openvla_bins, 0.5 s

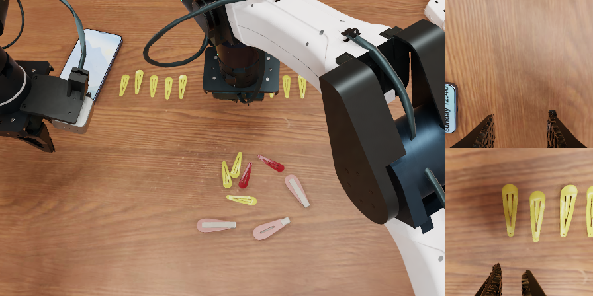R 32 -80 771, 8 30 95, 100 4 -9, 16. L -236 -21 695, 22 47 86, -18 88 -43, 36. Camera 699, -6 -44 -90

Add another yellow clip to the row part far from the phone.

128 177 103 120 131 136 170 128 128 128 128 128 128 96
